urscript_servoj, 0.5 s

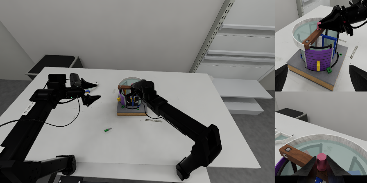R joints 36 98 75 4 1 1, 430 -9 212, 81 52 -29, 54 -84 1, 14. L joints 3 73 73 -39 55 36, 330 184 263, 47 -80 -38, -86 -51 1, 87. Camera -59 -33 739, 64 -1 -77, 2 -100 3
servoj([0.6336, 1.7046, 1.3024, 0.0637, 0.0221, 0.0145]) # right
rq_move(215) # right
servoj([0.0564, 1.2719, 1.2759, -0.6795, 0.9597, 0.6331]) # left
rq_move(2) # left

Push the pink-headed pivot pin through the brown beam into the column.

servoj([0.6310, 1.7088, 1.3024, 0.0591, 0.0142, 0.0161]) # right
rq_move(255) # right
rq_move(12) # left
